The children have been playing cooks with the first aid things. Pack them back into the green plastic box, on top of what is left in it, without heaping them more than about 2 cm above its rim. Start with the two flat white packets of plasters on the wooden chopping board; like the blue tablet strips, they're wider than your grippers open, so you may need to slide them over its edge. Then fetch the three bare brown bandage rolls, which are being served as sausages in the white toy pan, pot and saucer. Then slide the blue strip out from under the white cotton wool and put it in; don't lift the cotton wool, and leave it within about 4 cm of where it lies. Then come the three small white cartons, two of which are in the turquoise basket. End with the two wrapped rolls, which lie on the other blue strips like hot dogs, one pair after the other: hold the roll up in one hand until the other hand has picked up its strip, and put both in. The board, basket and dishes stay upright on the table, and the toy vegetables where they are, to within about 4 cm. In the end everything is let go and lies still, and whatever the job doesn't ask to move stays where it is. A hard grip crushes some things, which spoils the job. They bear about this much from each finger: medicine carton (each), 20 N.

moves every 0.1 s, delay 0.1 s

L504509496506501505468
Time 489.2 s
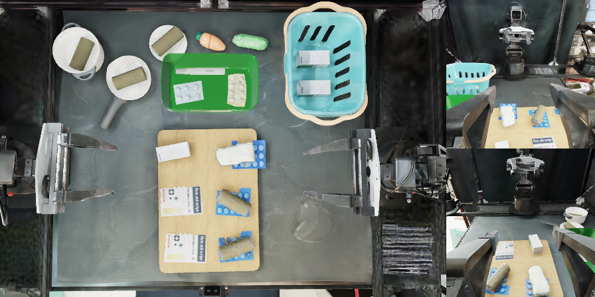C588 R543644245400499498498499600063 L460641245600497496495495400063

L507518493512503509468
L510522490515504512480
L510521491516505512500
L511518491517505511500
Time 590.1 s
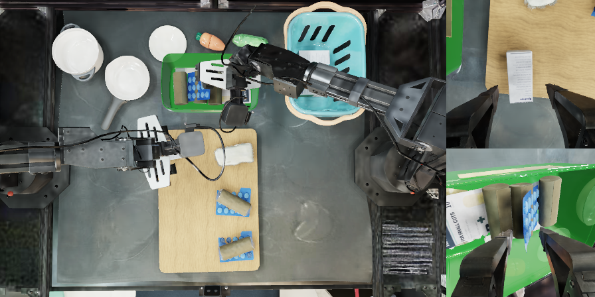C588 R502698298455589499411455500031 L479697254524597502516498401056

R512475503497507498500 L497529502500501503500
R512471503493513496500 L497530501500501503500
R508473503495511497500 L496526501500500503500
R514474506494513498500 L495518500500500503500
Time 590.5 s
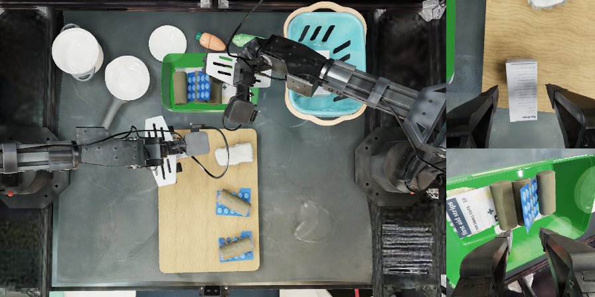C588 R506690298458591498410458512031 L481704255523597502516498401056

R522475506492516497500 L493512500500501503500
R532477507491518497500 L492510500500501503500
R537482508492518497500 L492509500500500503500
R531491505494513497500 L492509500500500503500
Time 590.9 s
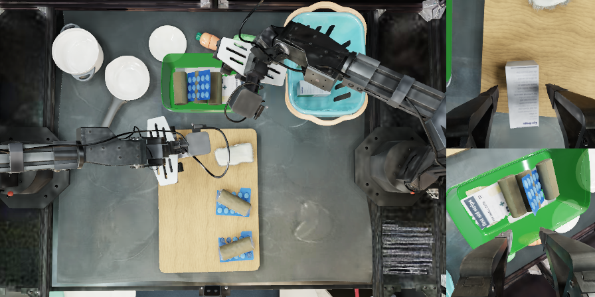C588 R516681300460592497414463534031 L481705255523597502516498401056

R532495504493513497500 L493508500
R536496503492514497500 L495506500
R534498504492513497500 L496504500
R536498504492514496500 L497502500
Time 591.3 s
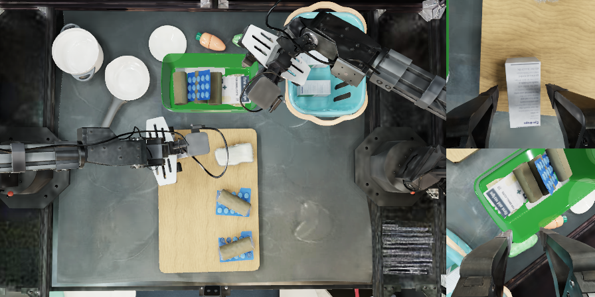C588 R527678301462592496419469550031 L479706255521598502516498401056

R538498502491515496500
R533498502492513496500
R535498504492514496500
R537498503491515496500
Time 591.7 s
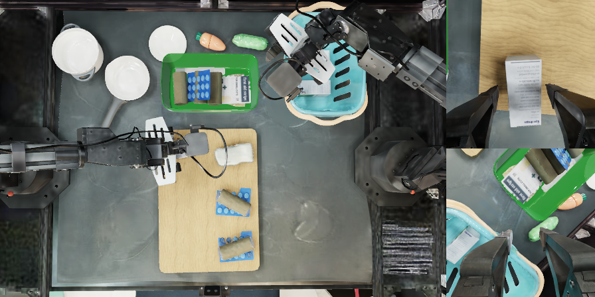C588 R539676302465593494428477565031 L479707255521598502516498401056

R534499503492513497500
R535499503492513497500
R537499503491515496500
R534500503491513496500
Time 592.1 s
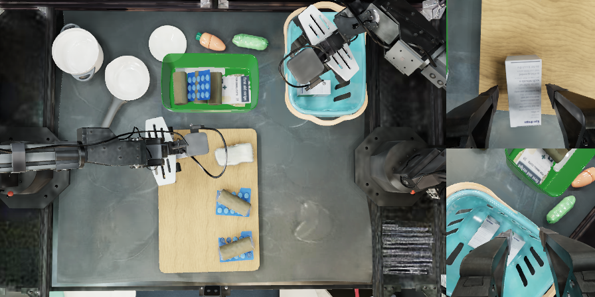C588 R551673303466594492440485578031 L479707255521598502516498401056

R535499503491514497500
R537499502490515496500
R533499503491513497500
R534502503490515496500
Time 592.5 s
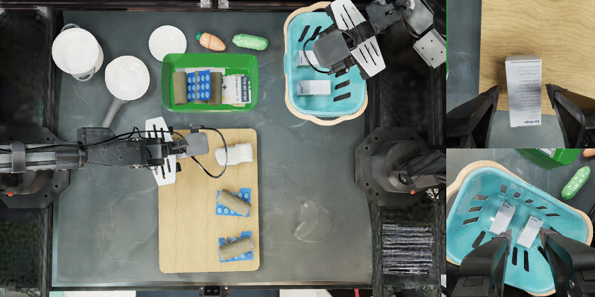C588 R564671304467594489453494588031 L479707255521598502516498401056

R536504502489516496500
R527506502491513497500
R523511502491513497500
R519516501491513497500
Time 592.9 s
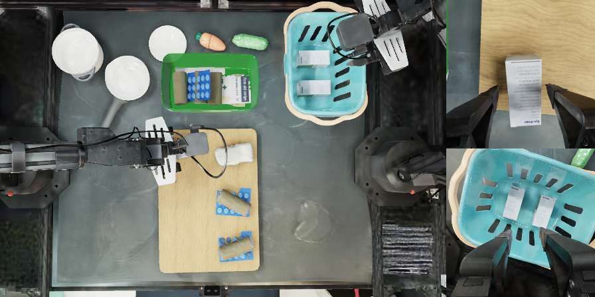C588 R574671305468594486469503595031 L479707255521598502516498401056

R518517501491512497500
R512518501492510497500
R507520500493508498500
R503520500493506498500
